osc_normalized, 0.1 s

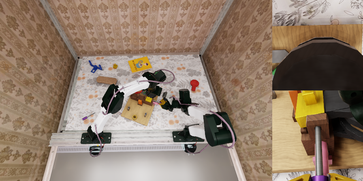R 220 -143 72, 30 82 -49, 92 -39 -9, 14. L 316 -86 83, 26 -12 -96, -39 -92 1, 80. Camera -169 16 958, 49 2 -87, -1 -100 -3

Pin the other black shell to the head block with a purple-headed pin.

[0.003, 0.009, 0.002, 0.000, -0.003, 0.005, 0.79, 0.000, 0.000, 0.000, 0.000, 0.000, 0.000, 0.16]
